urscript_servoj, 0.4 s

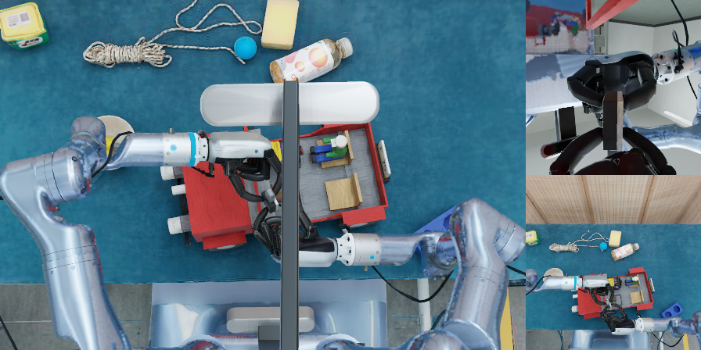R joints 53 -100 -17 -65 -124 92 -106, 275 0 230, 85 49 -21, -50 87 0, 15, tips -28 100 107, -50 112 131, -53 87 95, -55 85 65, -70 83 53. L joints -83 -77 27 -70 105 76 -87, 286 6 253, -88 -48 -8, 48 -88 -2, 15, tips 19 102 111, 43 111 135, 38 76 82, 48 75 63, 62 70 51. Camera 49 14 1346, 25 0 -97, 0 -100 0
servoj([0.9337, -1.7520, -0.2884, -1.1377, -2.1585, 1.6033, -1.8420]) # right
rq_move(215) # right
set_thumb([-0.028, 0.100, 0.107]) # right
set_index([-0.050, 0.112, 0.131]) # right
set_middle([-0.053, 0.087, 0.095]) # right
set_ring([-0.055, 0.085, 0.065]) # right
set_little([-0.070, 0.083, 0.053]) # right
servoj([-1.4428, -1.3433, 0.4636, -1.2205, 1.8370, 1.3186, -1.5228]) # left
rq_move(214) # left
set_thumb([0.019, 0.102, 0.111]) # left
set_index([0.043, 0.111, 0.135]) # left
set_middle([0.038, 0.076, 0.082]) # left
set_ring([0.048, 0.075, 0.063]) # left
set_little([0.062, 0.070, 0.051]) # left

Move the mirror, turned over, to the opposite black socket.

rq_move(173) # right
set_thumb([-0.030, 0.099, 0.109]) # right
set_index([-0.051, 0.117, 0.133]) # right
rq_move(255) # left
